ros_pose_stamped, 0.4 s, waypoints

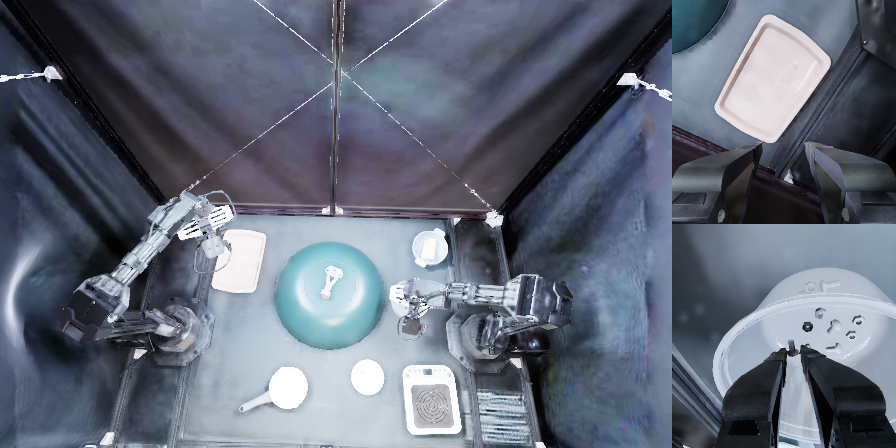R 112 -269 31, 11 -17 -98, 20 97 -15, 9. L 244 350 207, 2 0 -100, -48 88 -1, 35. Camera -213 4 1236, 44 -1 -90, 2 -100 2
right_pose: {position: {x: 0.1118, y: -0.2692, z: 0.0314}, orientation: {x: 0.095, y: 0.990, z: -0.080, w: 0.062}}
right_gripper: {position: 0.0089}
left_pose: {position: {x: 0.2439, y: 0.3497, z: 0.2071}, orientation: {x: -0.246, y: 0.969, z: -0.003, w: 0.010}}
left_gripper: {position: 0.0352}

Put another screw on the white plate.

right_pose: {position: {x: 0.0740, y: -0.2314, z: 0.1132}, orientation: {x: 0.183, y: 0.980, z: -0.062, w: 0.055}}
right_gripper: {position: 0.0037}
left_pose: {position: {x: 0.2440, y: 0.3499, z: 0.2072}, orientation: {x: -0.247, y: 0.969, z: -0.003, w: 0.010}}
left_gripper: {position: 0.0359}
